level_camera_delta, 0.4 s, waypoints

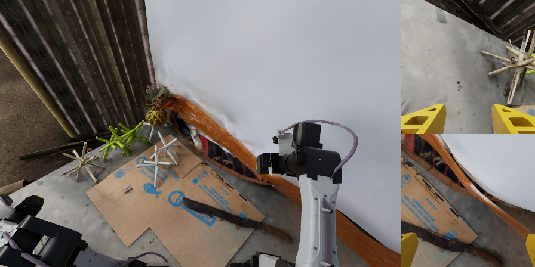R 272 568 344, 1 87 49, 100 -2 1, 94. L -615 764 273, -19 58 79, 59 -58 57, 39. Camera 887, 2 77 64, 100 -3 0

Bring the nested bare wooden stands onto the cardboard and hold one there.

R500500500500500500501 L532526600537484465501
